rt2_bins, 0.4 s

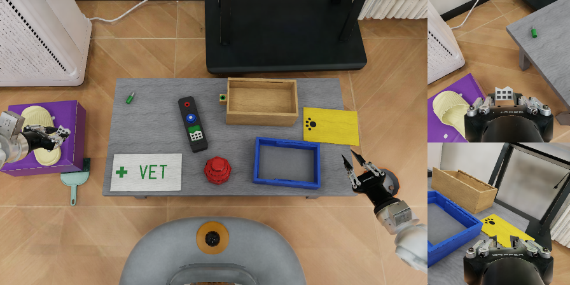R 422 -400 349, 89 26 -36, 39 -85 34, 26. L 500 456 348, 52 -12 -85, -44 -88 -15, 35. Camera 155 -4 1198, 34 0 -94, -1 -100 0

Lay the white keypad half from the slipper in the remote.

0 125 89 109 140 136 107 192 129 111 140 137 126 96 255
